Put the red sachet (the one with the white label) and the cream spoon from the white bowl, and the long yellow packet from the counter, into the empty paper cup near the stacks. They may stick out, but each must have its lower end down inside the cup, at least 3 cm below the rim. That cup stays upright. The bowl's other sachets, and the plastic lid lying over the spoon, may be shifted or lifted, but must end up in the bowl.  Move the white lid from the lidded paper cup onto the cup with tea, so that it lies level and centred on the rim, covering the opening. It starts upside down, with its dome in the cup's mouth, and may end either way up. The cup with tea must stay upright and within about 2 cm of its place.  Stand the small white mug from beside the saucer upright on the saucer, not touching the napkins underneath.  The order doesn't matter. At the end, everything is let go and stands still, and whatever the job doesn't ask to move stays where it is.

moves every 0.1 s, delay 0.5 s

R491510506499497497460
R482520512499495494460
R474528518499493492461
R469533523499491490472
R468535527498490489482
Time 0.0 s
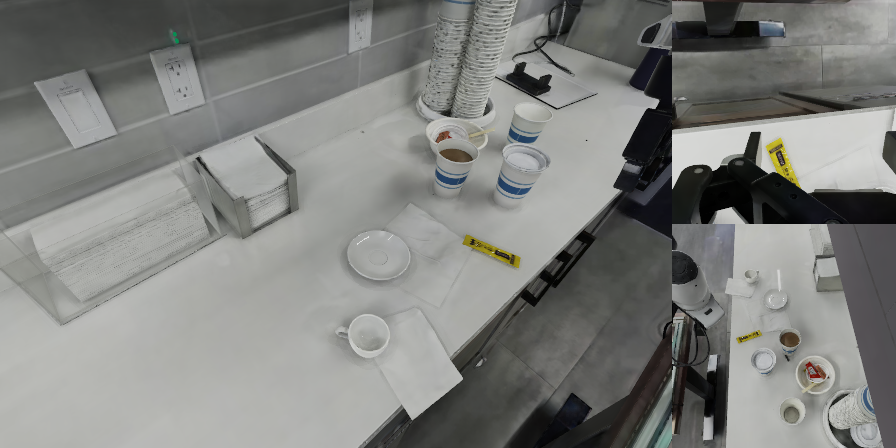C548 R602585347490595469423473443088e677500274

R469534529498490489492
R470534530499489489500
R470534530499489489500
R470533529500489490500
R469533528500489490500
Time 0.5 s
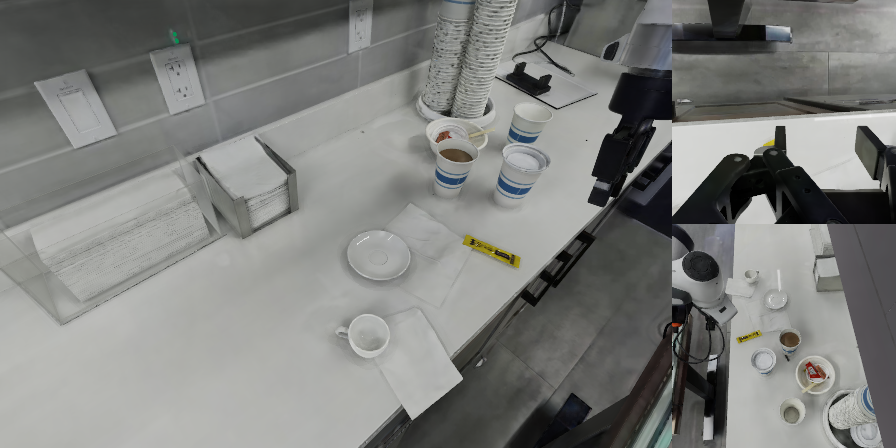C548 R595594349499595467425478438046e669497283

R469534528500488490500
R470533528500489490500
R470535528500489490500
R471536527500489490500
R473534526500489490500
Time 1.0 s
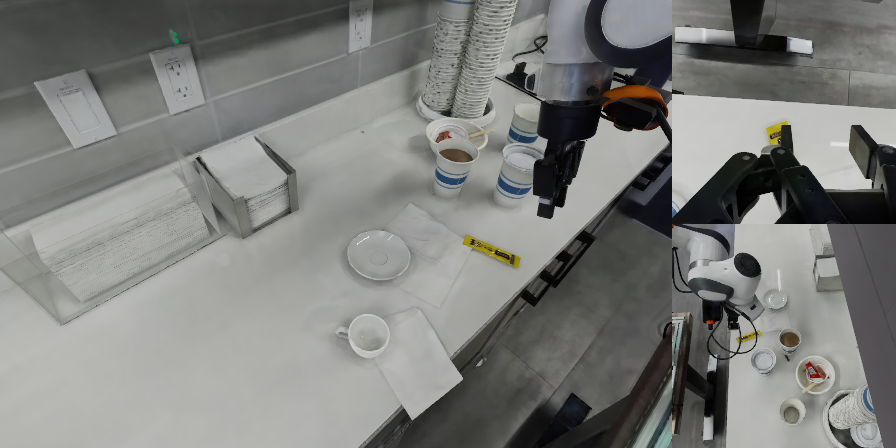C548 R584606357514593466430486430046e651495300

R479525521500492492500
R483522517500493493500
R488517514501494494500
R492514512501494494500
R494512510501495494500
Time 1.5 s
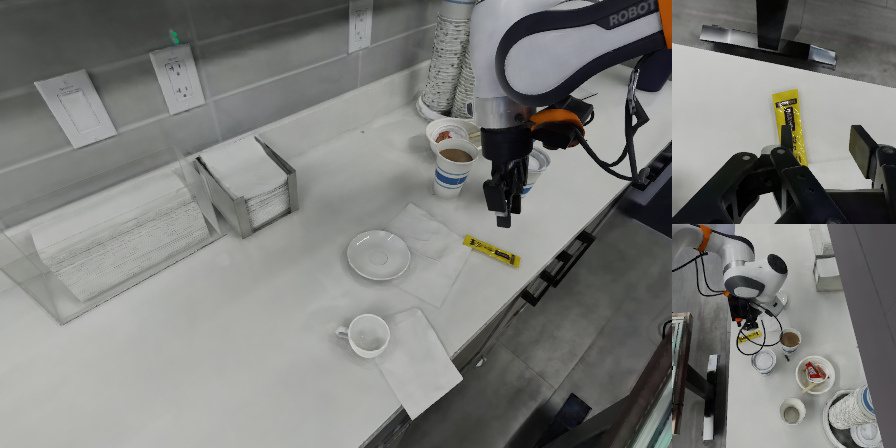C548 R574619364529591469438493422046e635500314

R495510508500496495500
R496508507500496495500
R496507507500496495500
R497506506501496495500
R497506506501497496500
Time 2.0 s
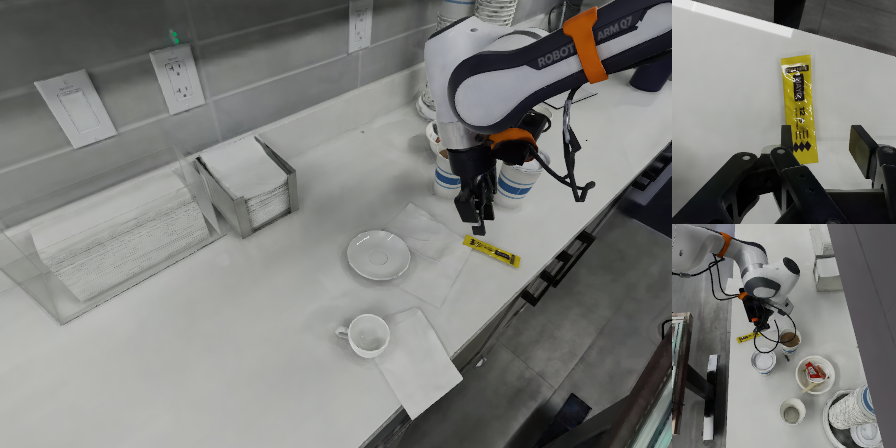C548 R569628368536589472443496418046e625506321

R497505505501497496500
R499502505501498497500
R500500504501498497500
R501498504501499497500
R501497503
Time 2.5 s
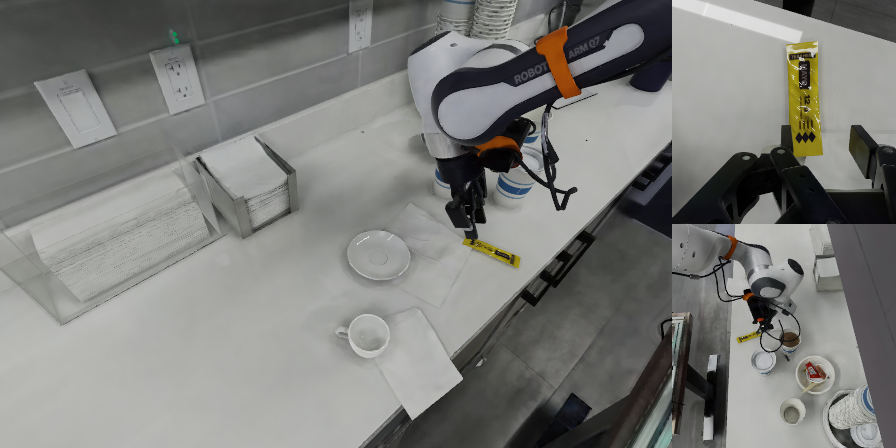C548 R567632369540588473446498416046e621509324

R501497503
R502497503
R501498502
hold
hold
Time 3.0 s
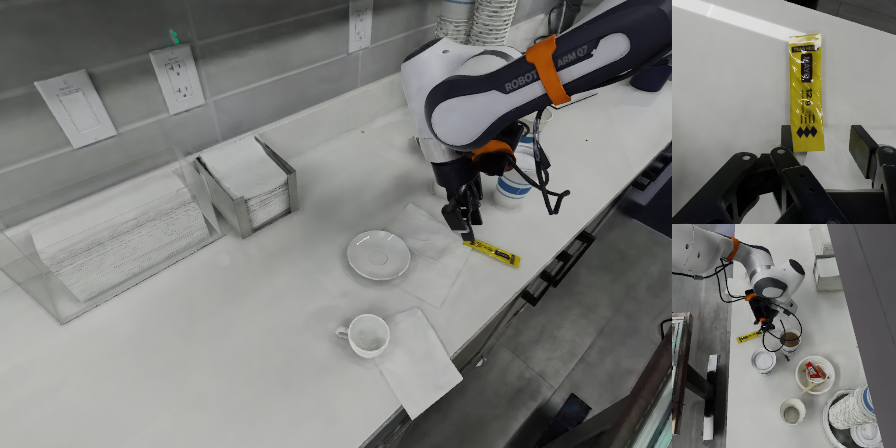C548 R567633370541587473447499415046e619510325

hold
hold
hold
hold
hold
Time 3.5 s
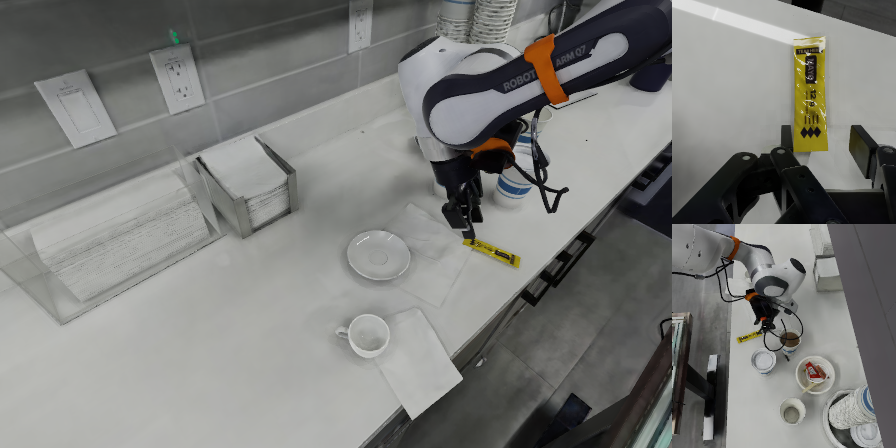C548 R567632370543587474448500415046e619510325

R503508499
R506514498
R508519497500501500500
R507517498
R506517499
R506515499
R506514500
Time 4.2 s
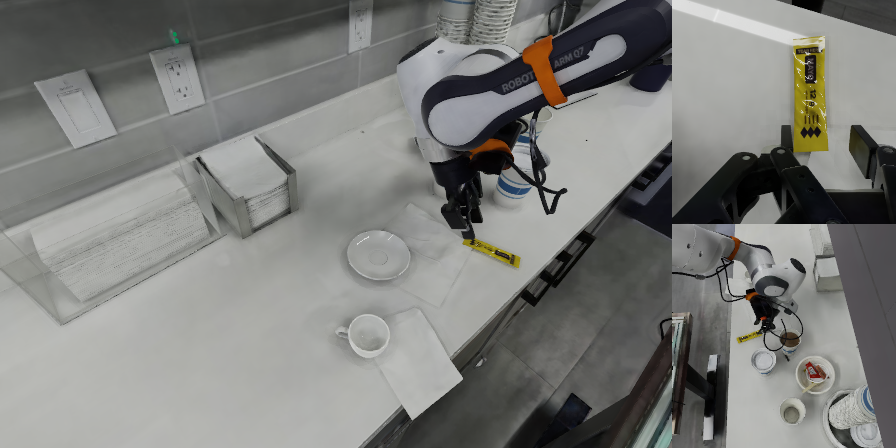C548 R567633370543586474448501415046e618511325

R506514500
R506514500
R506514500
R506512500
R506509500
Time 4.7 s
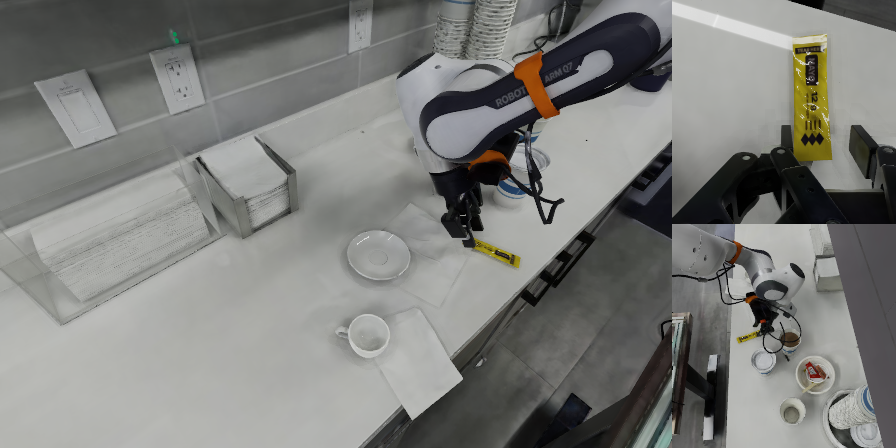C548 R569638369544585473447501415046e617512327

R505507501
R504505501
R504505501
R504505501
R504505501
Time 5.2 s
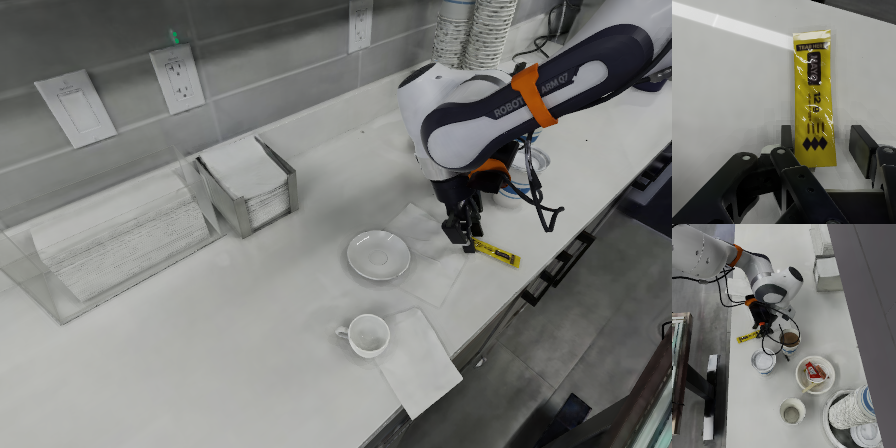C548 R569641368544585473447501415046e616513327

R504505501
R504505501
R504505501
R504505501
R504505501
R504505501
R504504501
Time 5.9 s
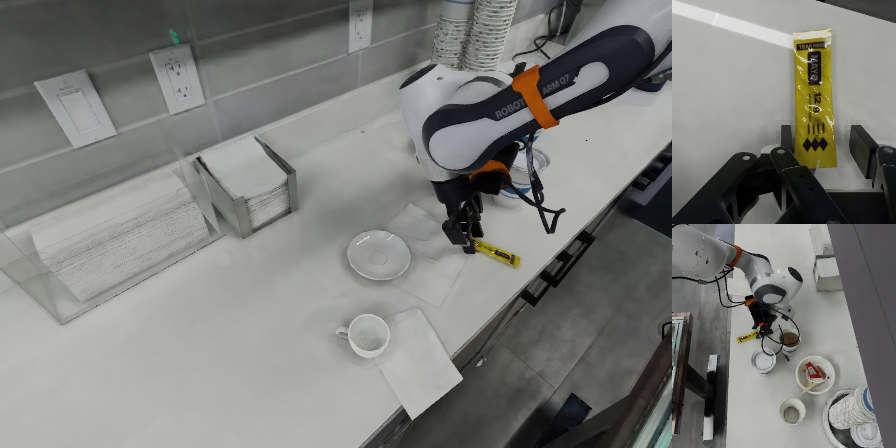C548 R570641369544586474447501415046e617512327

R504504501500501501460
R504505501500501501460
R504505501499501501460
R504506500499501500468
R504506500499500500471
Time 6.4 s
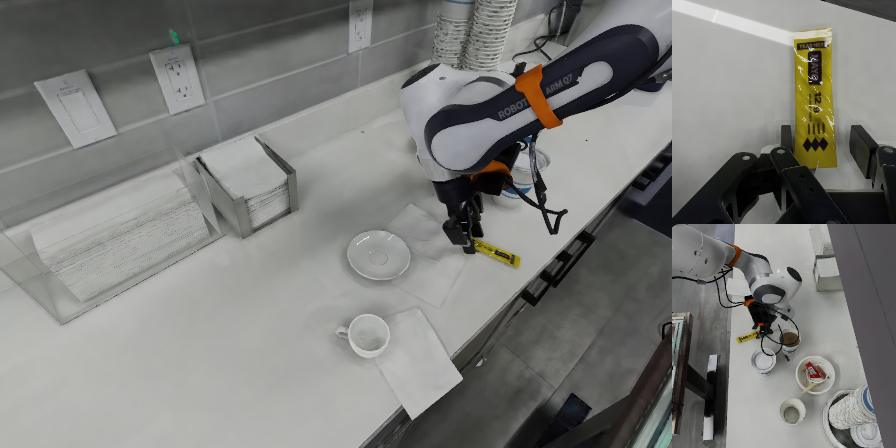C548 R570641369543586474447501415046e617512327

R504506500499500500471
R504506500499500500472
R504506500
R504506500
R504506500
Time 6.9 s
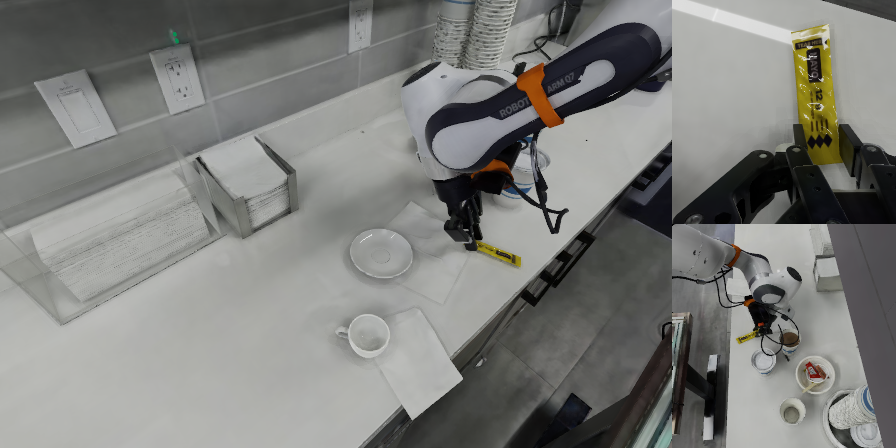C548 R569641369543587474447501415029e618511326

R504506500
R504482500
R504458500
R504459499
R503463498
R502475498
R502485497
R503491496
R503492496
R501493497
R500493498
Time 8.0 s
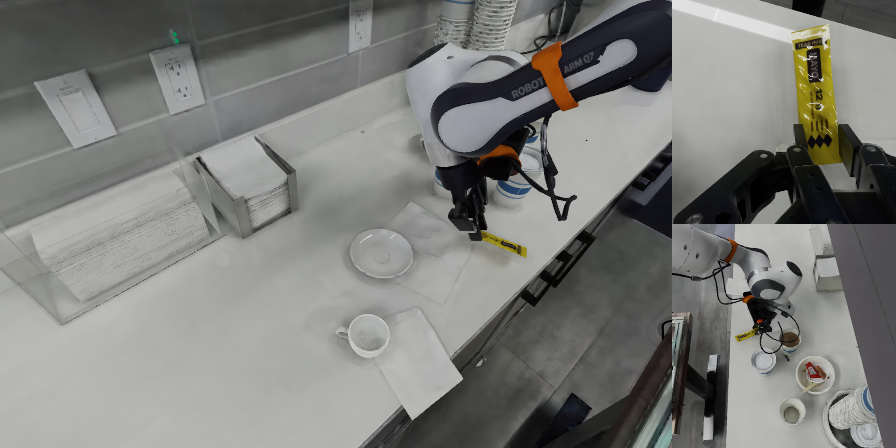C548 R570633370542587475446502416028e620509324

R498494499
R498496500
R497498500
R498500499
R498501499
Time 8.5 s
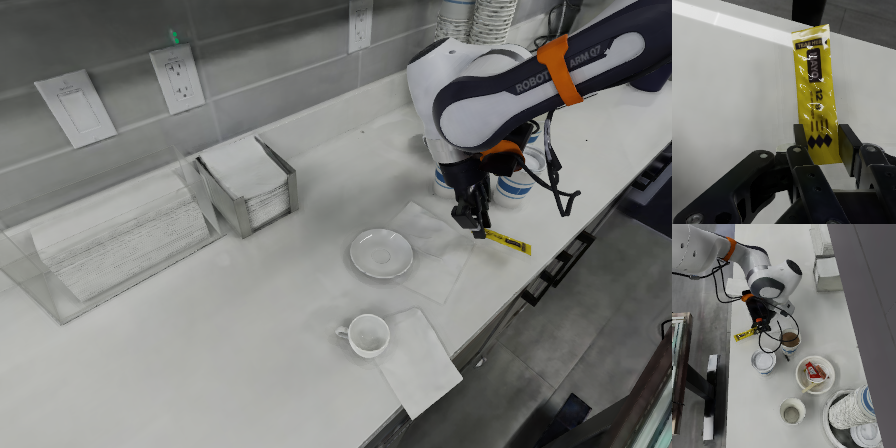C548 R571631369543586474447502416028e621508324

R498502499
R498502499
R499502499
R499502499
R499502500
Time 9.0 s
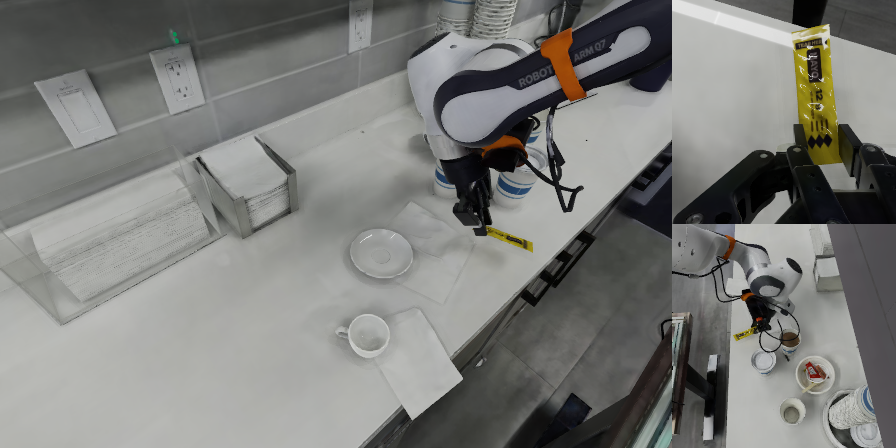C548 R571630369543586474447501415028e621508323

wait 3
R501489503503507504490
R502476507506514508490
R506465513510519512490
R511457517513523513490
R518456518515524513490
R520458517516525513490
R522463517516525512490
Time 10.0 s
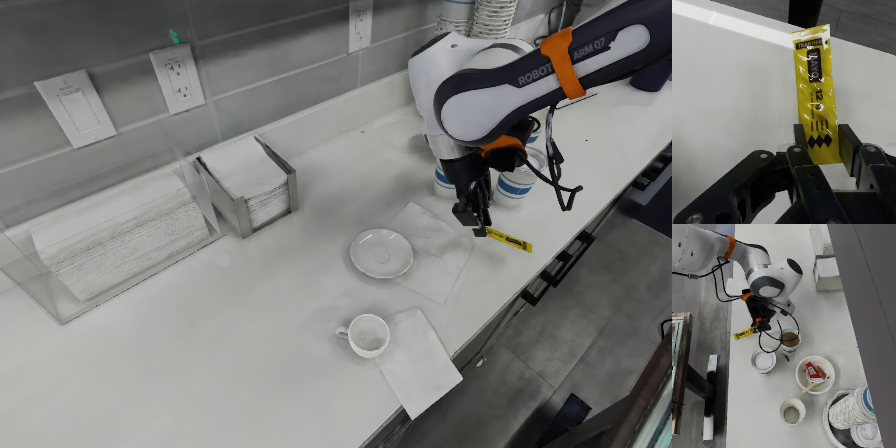C548 R570629369540587472444499417028e624507322

R522466517516525511490
R522469518517525510490
R521471519517525509490
R521472521518525509490
R523472522518524508490
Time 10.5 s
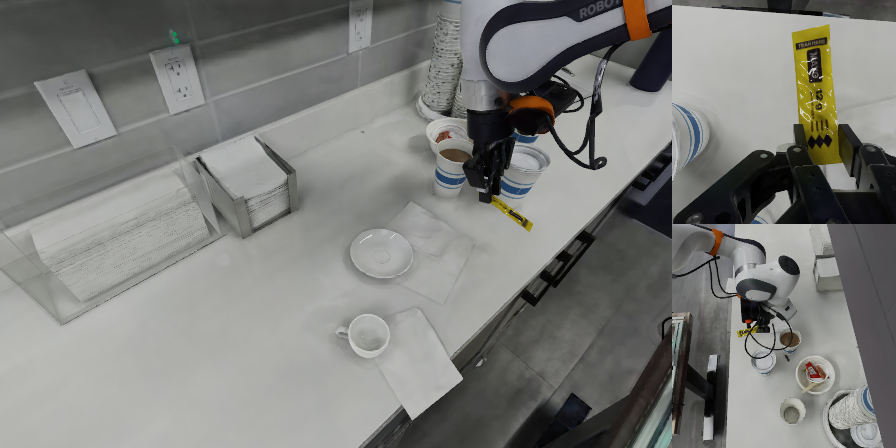C548 R573614379519596478424500435028e636500315

R525473524519524506490
R527474526519524504490
R527475527520524503490
R526475528520524502490
R526476528520524502490
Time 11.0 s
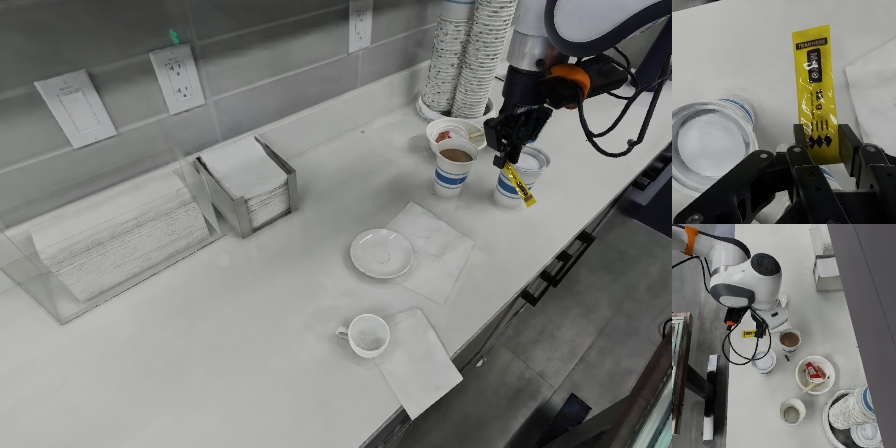C548 R579602390502600493408499460028e647496306

R525476529520523501490
R525477529520523500490
R524478529520523499490
R524479530520523498490
R523479531520523498490
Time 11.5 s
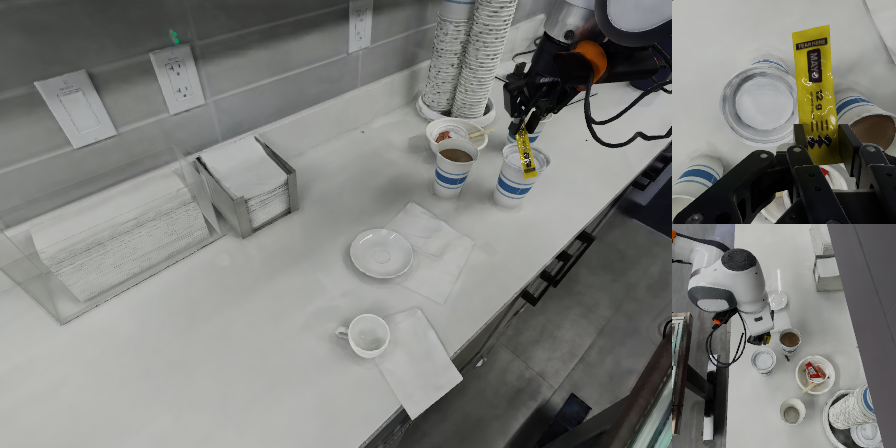C548 R587592402499599514401500489028e654494299

R523479532520523497490
R523478534520522496490
R522478536519522495490
R521480539519522494490
R521483540518523492490
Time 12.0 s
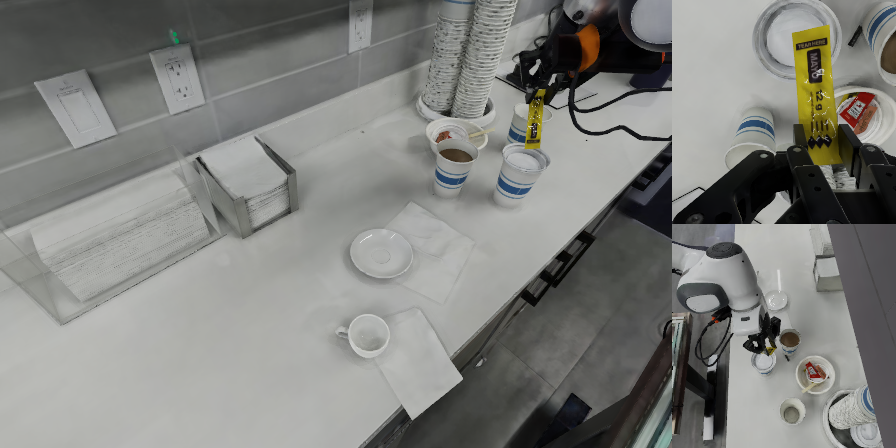C548 R595584414508593535402502518028e656494295

R520485542517523491490
R519488544516523491490
R519489545516523490490
R520493548514520491490
R520497550513518491490
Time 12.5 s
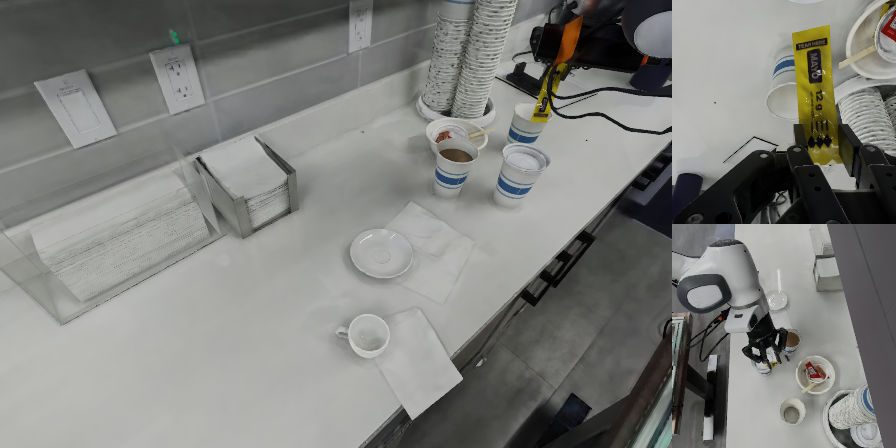C548 R605576426526582550410501545028e653495297

R514500540510513493490
R513508539507508496490
R512515538505503498490
R510512530504501499490
R507517525504500499490
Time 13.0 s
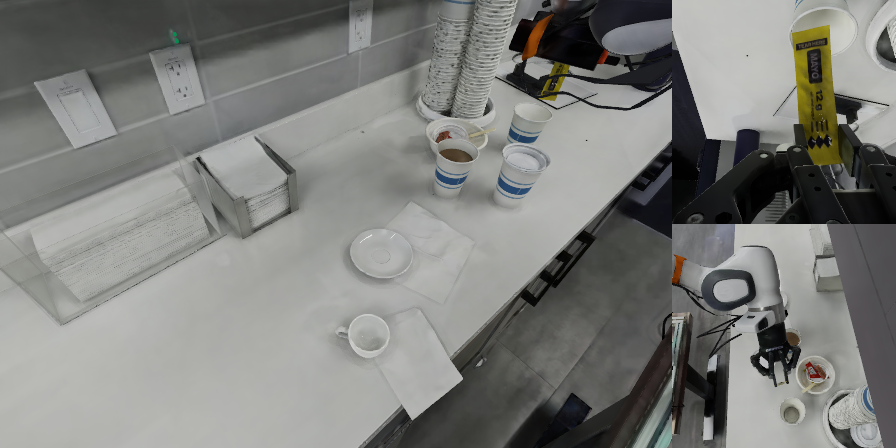C548 R615573439550569552426502567028e647496308

R503522520504499500490
R498529515504498500490
R497534512504498500490
R496539509504498500490
R496542506503498500490
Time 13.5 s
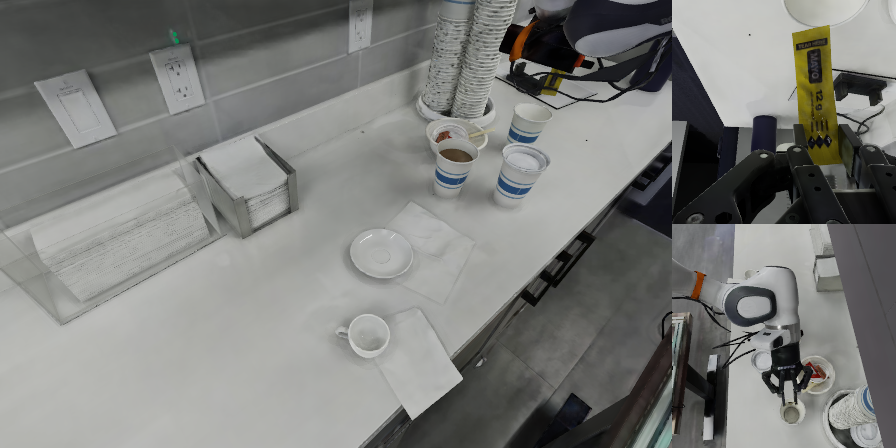C548 R621578450556566550432503573028e644499319

R497544504503498500490
R497544502503498500490
R496541502503497500490
R496536501503497501490
R495529501503497501490
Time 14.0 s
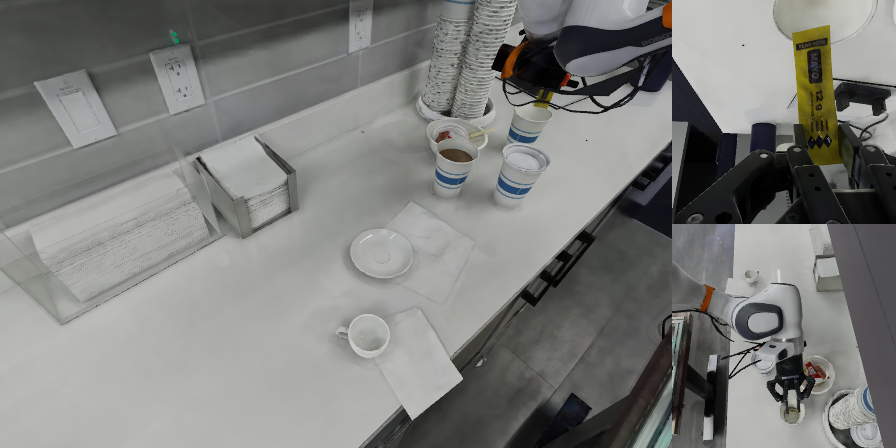C548 R621590453557565550433503574028e642502325

R495519501504497501490
R495515501504497500490
R495513501504497500490
R495513500503497501490
R495513500503497501490
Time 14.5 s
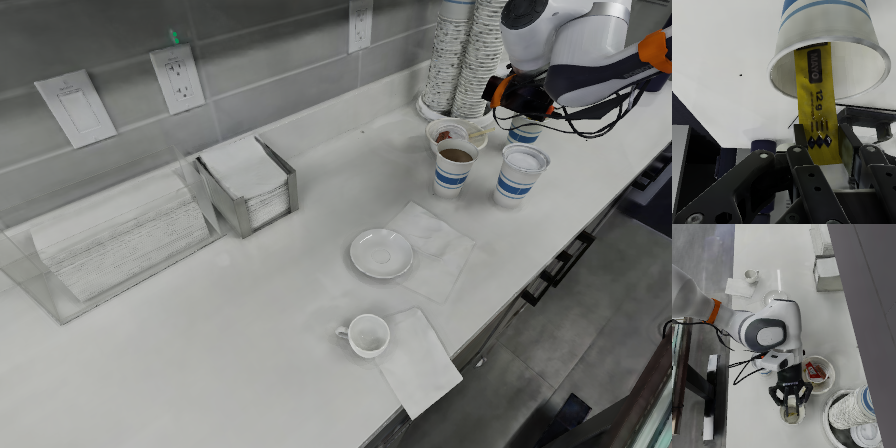C548 R622605453557566549433503574028e640505331

R495512500503497501490
R495511500503497500490
R495512500503497500490
R495510500503497500490
R494507500503497500490
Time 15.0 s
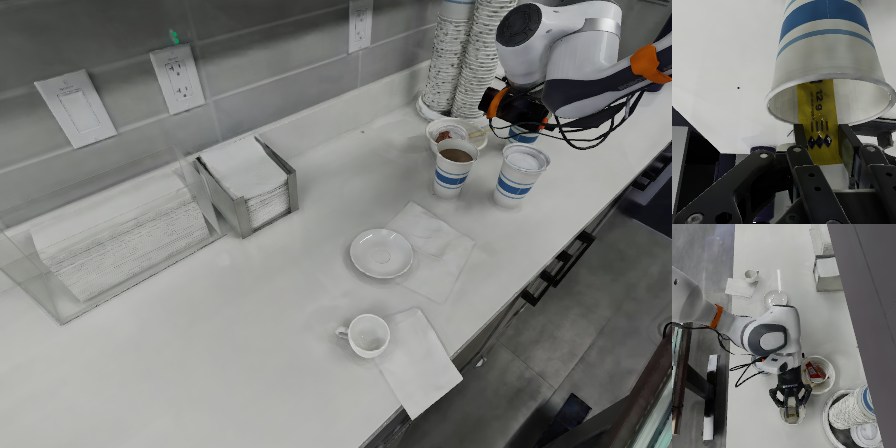C548 R622610453557565550433502574028e639507333

R494504500503497501490
R494502500503497501490
R494501500503497501490
R495501500503497500490
R496501499502498500490
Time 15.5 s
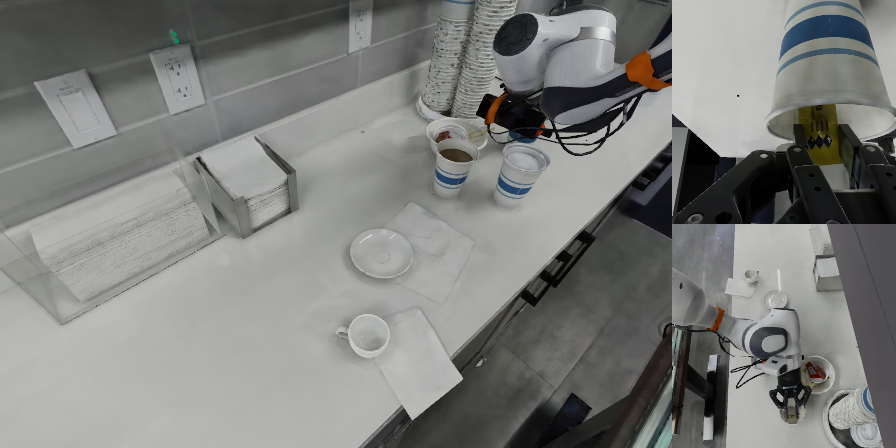C548 R622614453557565550433503574028e638507334

R498501498
R499500498
hold
R501498499
R501498499
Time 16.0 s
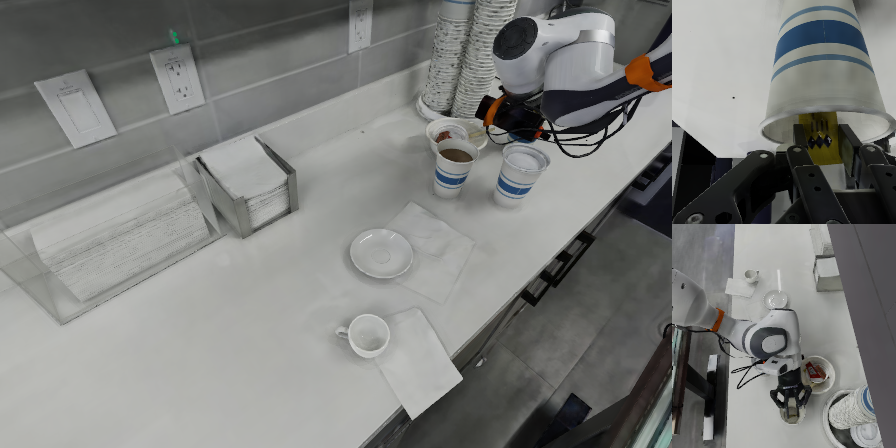C548 R621614454556564552432501573028e638508335

R501498499
R500498499
R500498499
hold
hold
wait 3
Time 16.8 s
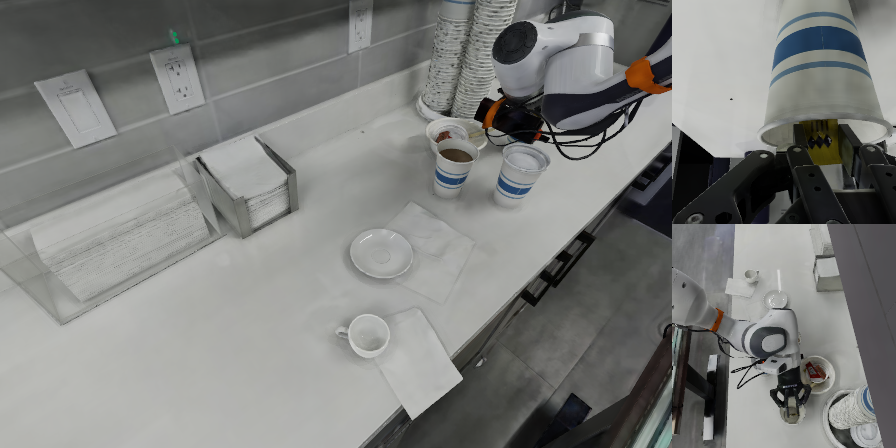C548 R620614454556564553431500573028e638508334

hold
R500500500500500500514
R500500500500500500509
R500500500500500500509
hold
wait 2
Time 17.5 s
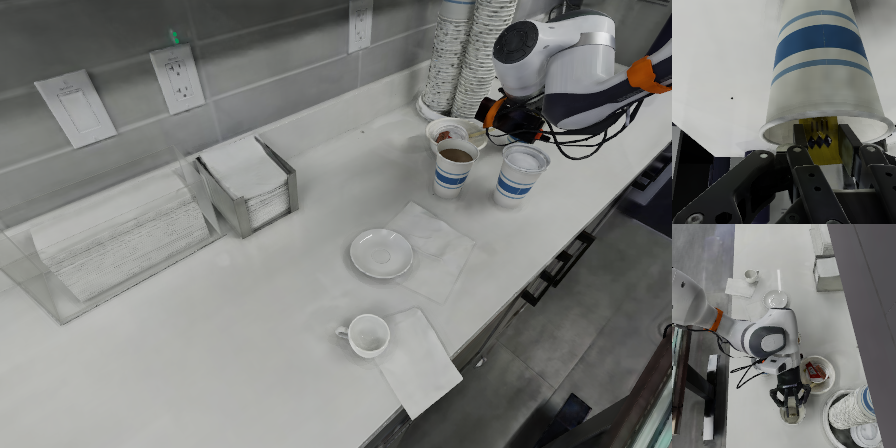C548 R621614453556564553431500573028e638507334

hold
hold
hold
hold
hold
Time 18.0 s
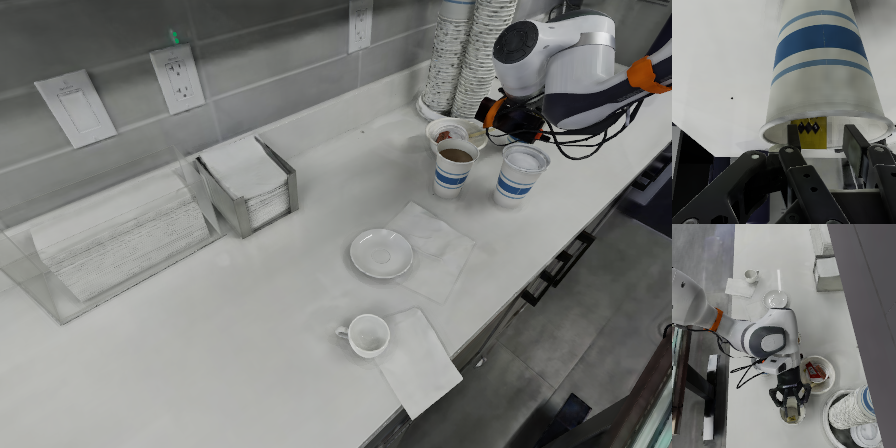C548 R621614453556564553431500573037e638507333

R496488497499502502500
R492475493497505503500
R488473491494511507500
R486475492491515510500
R483483495489518512500
R481491498488519513500
R479499500488519514500
R477505503488519514500
R476510505488519515500
R475513506489519516500
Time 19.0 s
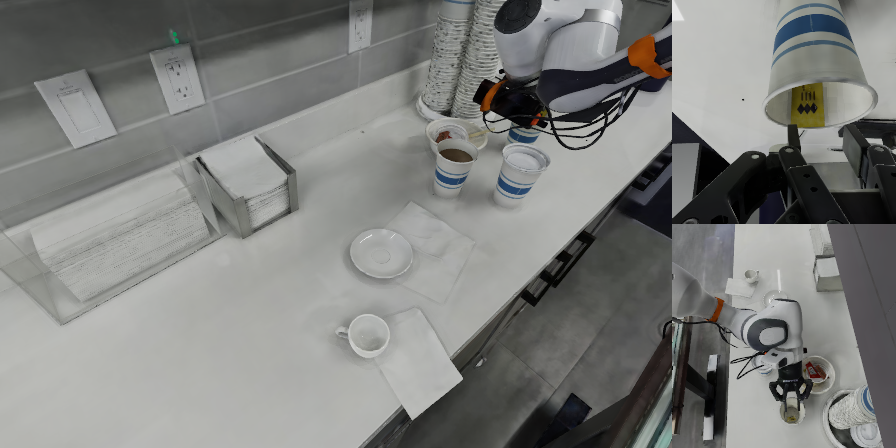C548 R617606450555572543441497581037e638506332

R475515507490519517500
R475515506491519517500
R476516506492520517500
R476517505493521518500
R476520504494522518500
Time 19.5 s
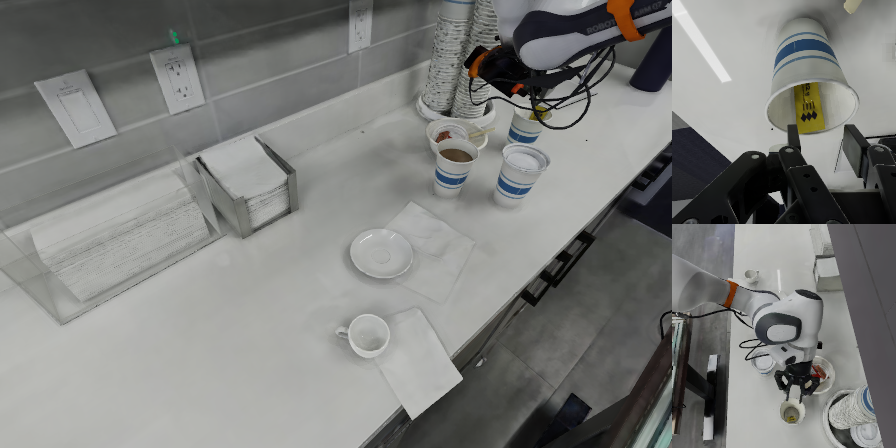C548 R611603448549584522463497593037e637508335

R477521503495522518500
R478522503496522518500
R479523504498522519500
R483518505498516515500
R486518504499515514500
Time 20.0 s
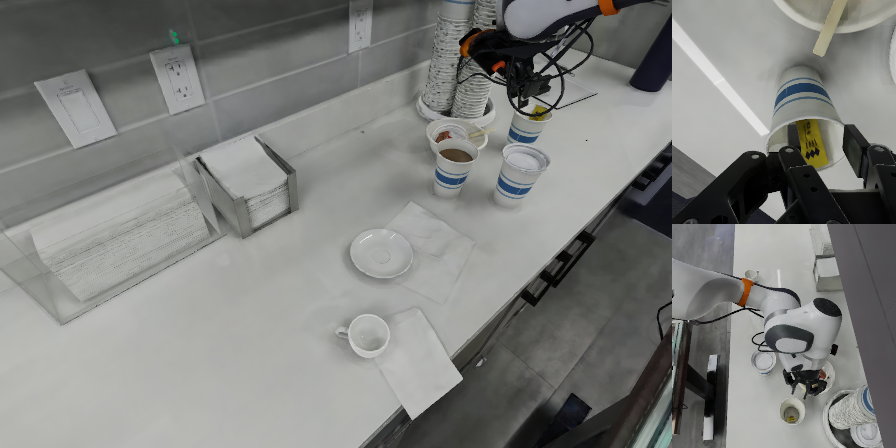C548 R604607449533594507485498599037e636512341

R487518502499514513500
R487519500500514513500
R489516499499510510500
R491515498500510509500
R492514498500510510500
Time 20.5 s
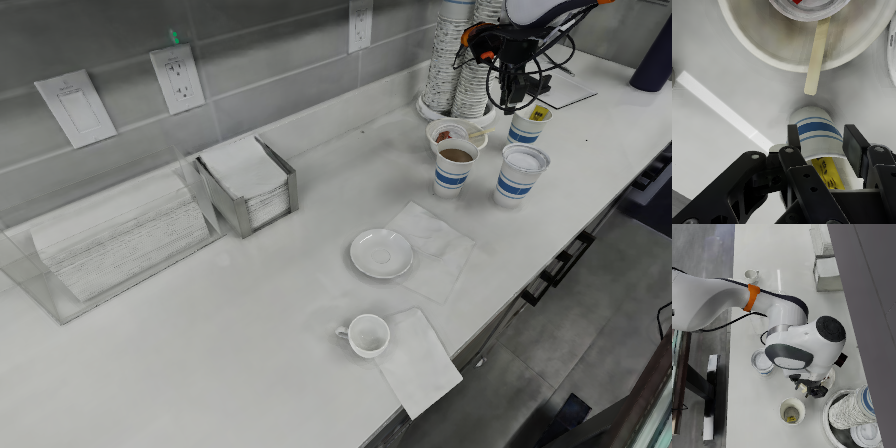C548 R600611450517599500508498600037e638514344

R492515497500511511500
R494514496500512511500
R495510495500509508500
R495505494499506506500
R495502494499504504500
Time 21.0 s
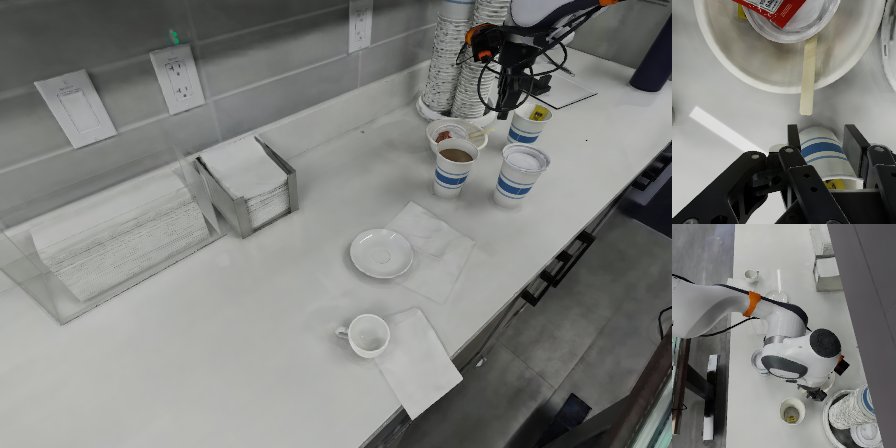C548 R598616451506600501520498598037e640514344

R494500495499503504500
R494501495499503504500
R495501495498503504500
R497502496499502503500
R499501498
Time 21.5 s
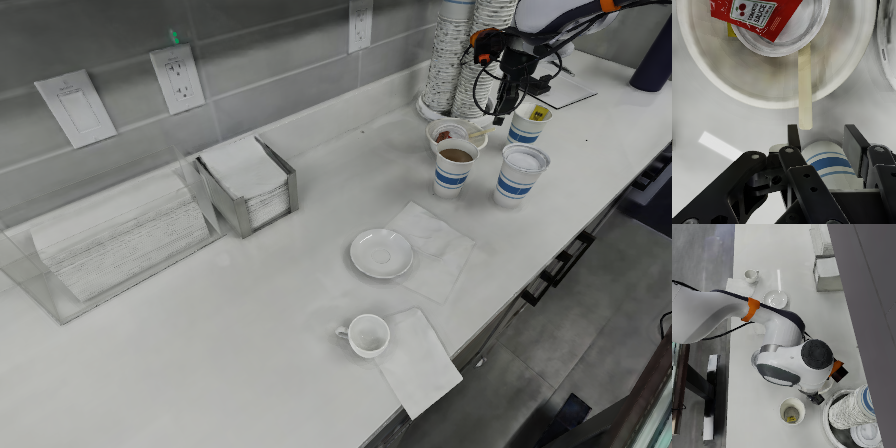C548 R598619451500600502527498596037e641514344

hold
hold
hold
hold
hold
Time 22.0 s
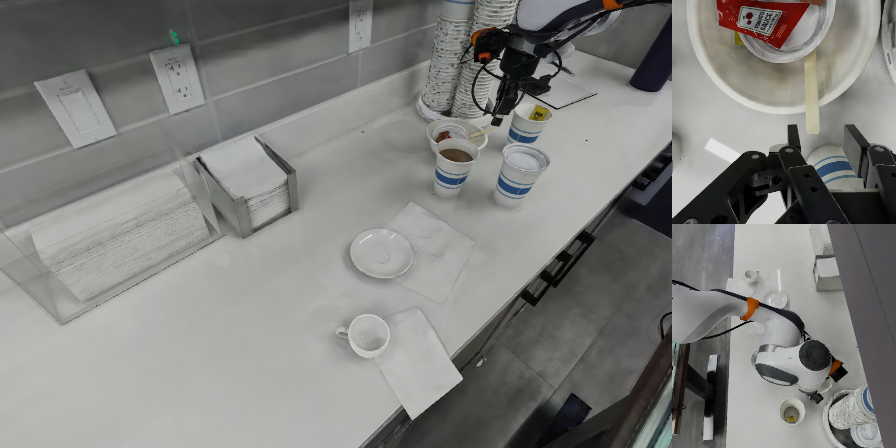C548 R596619450497600501530500596037e641513344

hold
R499508501500500500487
R498514501500500500487
R498518501499500500490
R498516502
R497516504
R497515505
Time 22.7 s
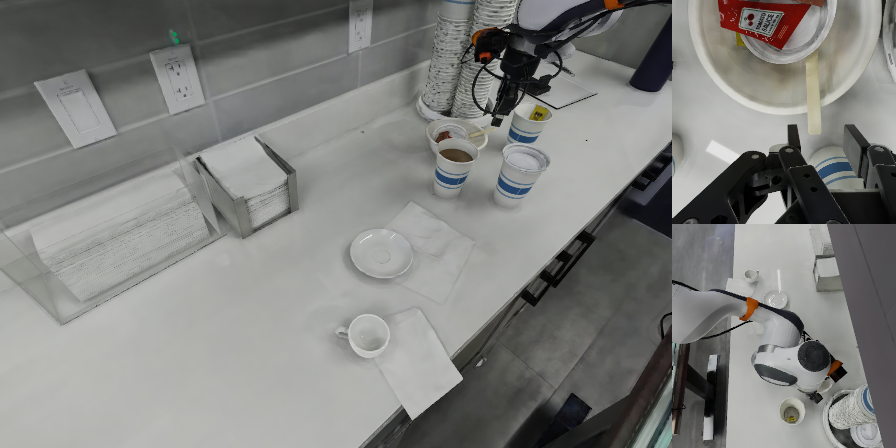C548 R596619449497600501530500595034e641513344

R497516505
R497516505
R497516505
R498516505
R498513505
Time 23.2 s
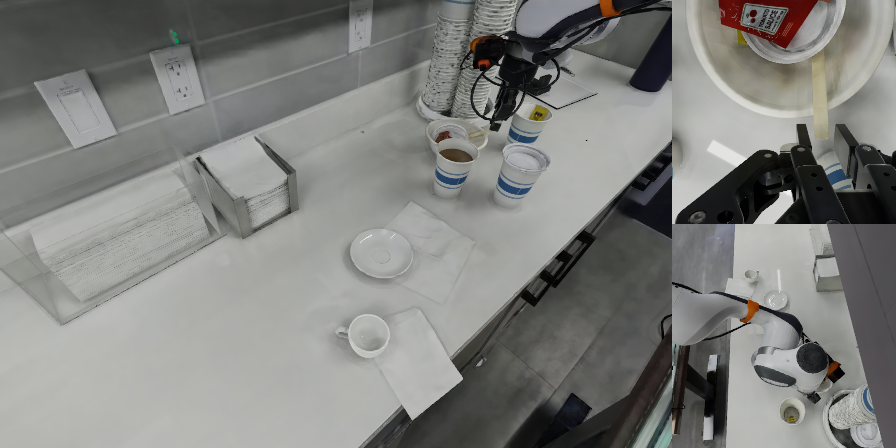C548 R596623449496600500530501595024e641514344

R498510504
R498507505
R498505505
R498505505
R498505505
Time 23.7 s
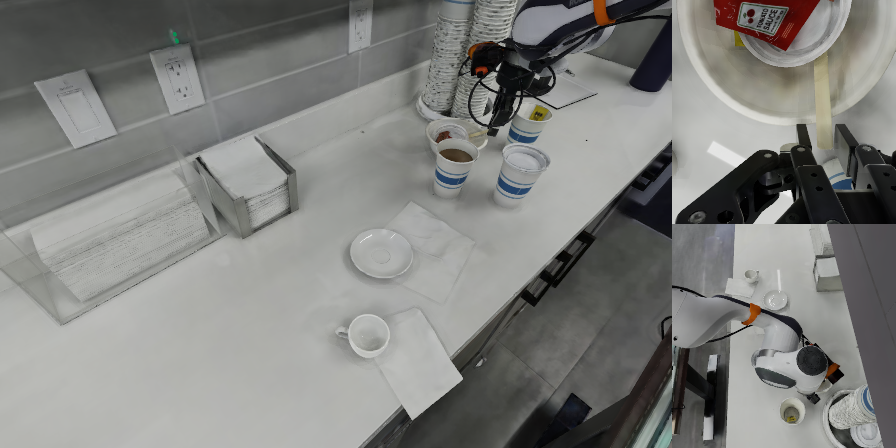C548 R596627449496600500530501595024e641515346

R498505505
R498504505
R499502504
R498501504
R499500502
hold
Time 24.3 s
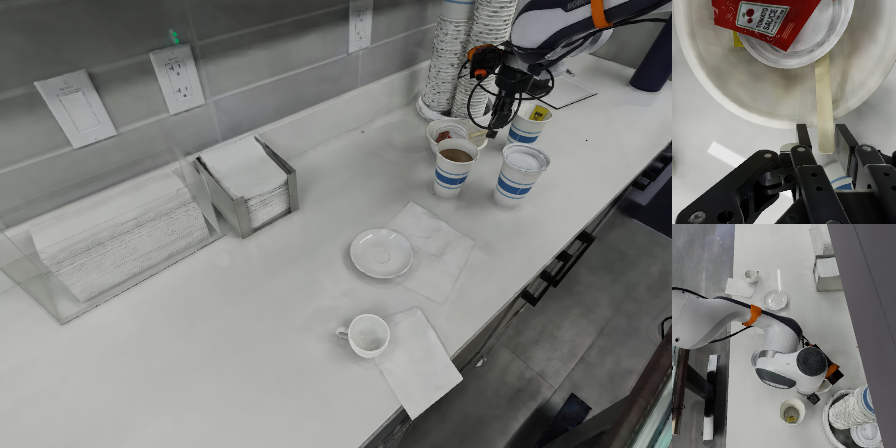C548 R596628449496600500530501595024e641515346

hold
hold
hold
hold
hold
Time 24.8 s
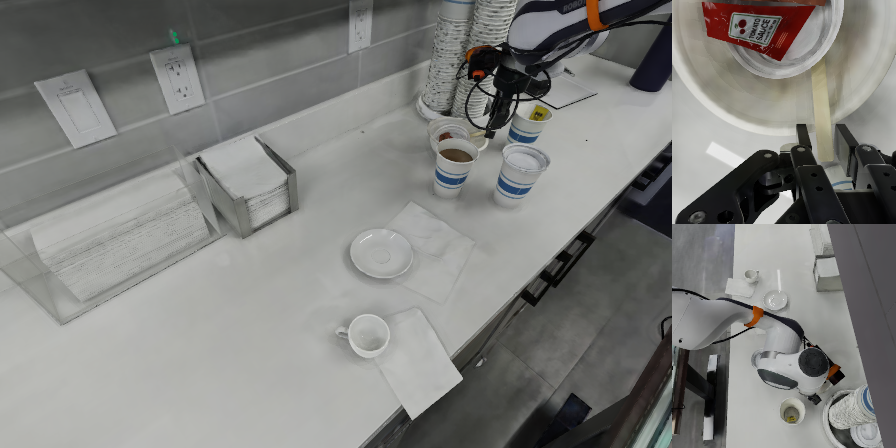C548 R595629450496600501530500595024e640516347

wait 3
R501500498500500499476
R500500499500500499476
R500500499500500499480
R501499499500500500487
R501499499500500500487
R501499500500500500487
hold
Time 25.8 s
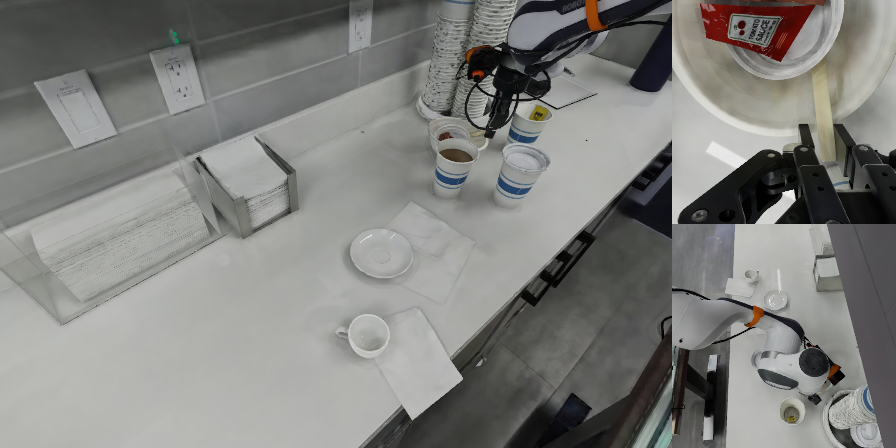C548 R595629450497600500530501595013e640516347

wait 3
R506490498498500492490
R512480496496500485490
R513470497495499479490
R510465500495499476490
R505463504495499475490
R502465508495500475490
R498469512495500476490
